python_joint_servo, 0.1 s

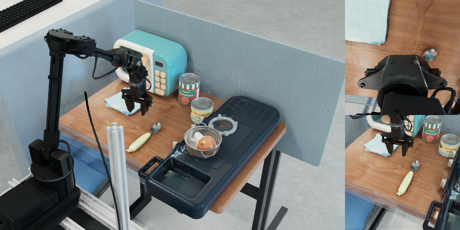R joints 5 17 17 3 52 -9, 341 36 56, 4 0 -100, 22 -98 1, 38. Camera -431 -683 841, 63 48 -61, 61 -79 1
arm.servo_j([0.092, 0.294, 0.290, 0.044, 0.906, -0.159])
arm.gripper.move(0.038)

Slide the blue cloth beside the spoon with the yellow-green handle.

arm.servo_j([0.217, 0.410, 0.112, 0.037, 0.983, -0.151])
arm.gripper.move(0.042)
